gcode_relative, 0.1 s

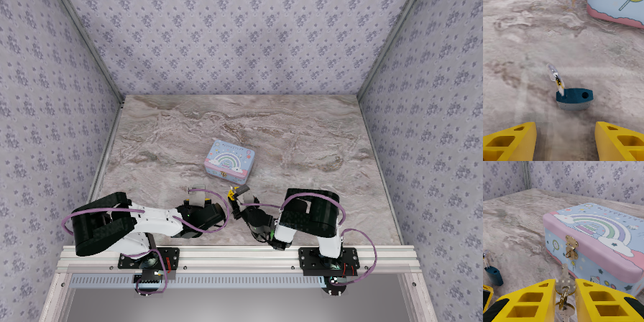R 212 18 84, 84 52 -12, 53 -85 2, 13. L 201 152 17, 76 8 -65, 5 -100 -6, 43. Camera -164 -8 945, 50 0 -86, 0 -100 0

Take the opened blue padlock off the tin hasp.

T1 G91 G1 X0.0 Y0.0 Z0.0 A0.0 B0.0 C0.0 S0.0
T2 G91 G1 X-0.8 Y-1.1 Z6.5 A-0.5 B3.9 C0.2 S42.3
